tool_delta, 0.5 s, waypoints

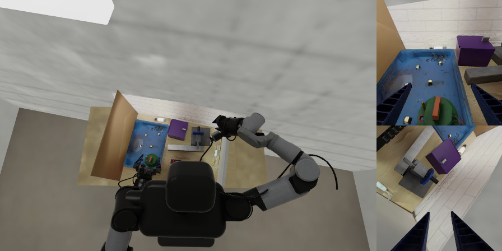R 157 1068 333, -46 86 24, -51 -47 72, 37. L -223 1255 184, 18 27 95, 98 1 -19, 103. Camera 1362, 1 95 30, 100 -1 0

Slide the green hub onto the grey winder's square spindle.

R505498603526504438499
